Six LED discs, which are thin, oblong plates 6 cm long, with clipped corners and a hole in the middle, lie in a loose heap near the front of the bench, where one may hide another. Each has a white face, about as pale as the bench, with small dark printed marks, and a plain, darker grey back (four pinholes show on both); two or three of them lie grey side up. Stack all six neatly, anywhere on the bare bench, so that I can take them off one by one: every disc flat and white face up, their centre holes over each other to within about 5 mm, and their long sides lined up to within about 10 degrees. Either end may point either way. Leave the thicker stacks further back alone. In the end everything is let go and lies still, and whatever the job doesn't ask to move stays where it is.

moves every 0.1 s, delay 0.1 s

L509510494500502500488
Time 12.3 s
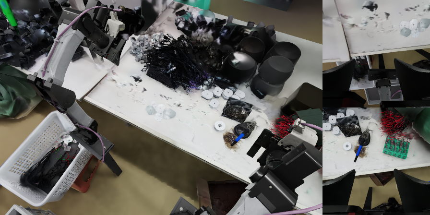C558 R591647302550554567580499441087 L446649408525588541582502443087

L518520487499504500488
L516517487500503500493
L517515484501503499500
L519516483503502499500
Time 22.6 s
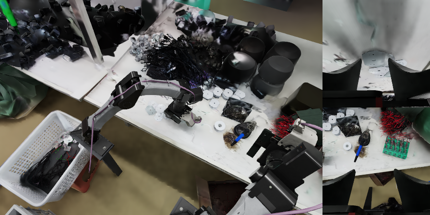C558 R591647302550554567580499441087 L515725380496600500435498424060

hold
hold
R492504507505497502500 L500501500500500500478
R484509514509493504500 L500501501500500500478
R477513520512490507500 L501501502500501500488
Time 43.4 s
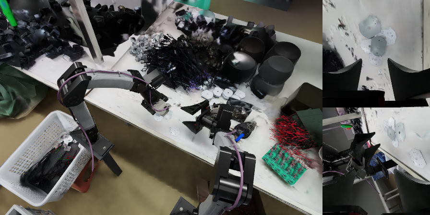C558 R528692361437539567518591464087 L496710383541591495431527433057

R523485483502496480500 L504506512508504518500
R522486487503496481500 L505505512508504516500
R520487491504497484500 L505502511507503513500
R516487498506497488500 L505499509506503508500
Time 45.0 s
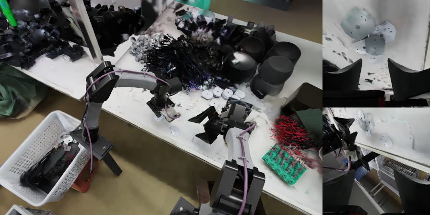C558 R538693346448567554544574449087 L496717386505600501421504439057

R505484504505499498500 L503497503
R504487503505499498500 L501499502
R502493501503500499500
R500497500
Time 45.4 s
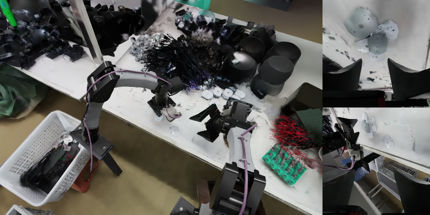C558 R540690347450566556546575453087 L497716387504600502420505440057

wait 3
L500507496500499501500
L499513493500499502500
L498517491499499503500
L496517491499498503500
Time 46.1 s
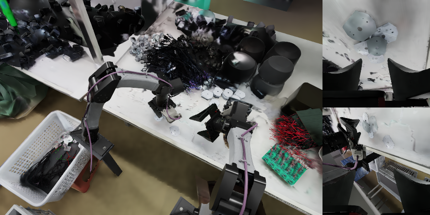C558 R540689347450566556546575453087 L498717385502600502419503441057

L495516493499497503500
L494516495499496503500
L494516496499496502500
L494516498500497501500
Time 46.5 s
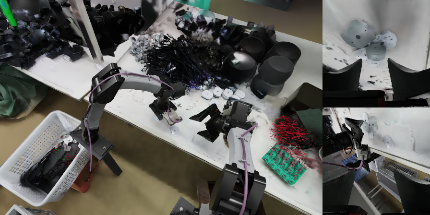C558 R540689347450566556546575453087 L499721384501600502419502441057

L493515498500497502500
L492514497499497502500
L493512497499497502500
L493509497499497502500
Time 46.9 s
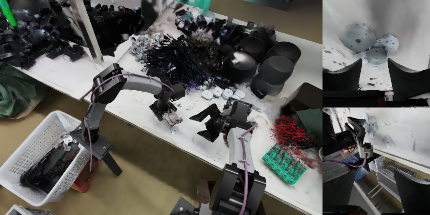C558 R540689347450566556546575453087 L499723384501600502419502441057

L493508497499497501500
L494507497
L493507497
L493506497
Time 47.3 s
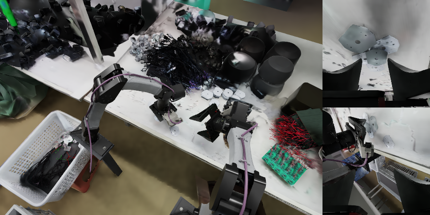C558 R540689347450566556546575453087 L499724384501600502419502441057

L494504498
L498502499
L498502499
L497501499
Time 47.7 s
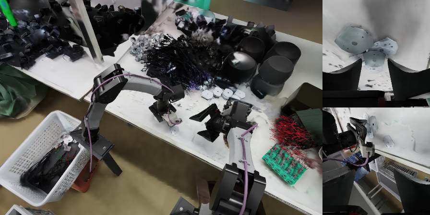C558 R540689347450566556546575453087 L498725384500600502421501439057

L498501499500500501479
L498501499500500501479
L497501499499500501488
L498501499499500501493
